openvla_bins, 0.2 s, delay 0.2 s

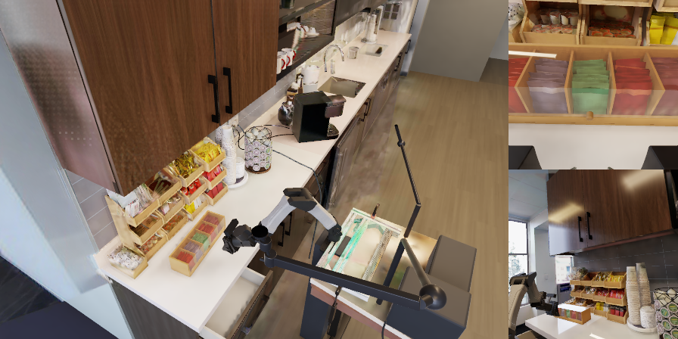R -142 387 1634, -81 12 57, 42 -56 71, 30. Camera 1369, 0 -80 -60

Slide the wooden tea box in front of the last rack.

112 133 136 130 127 130 102
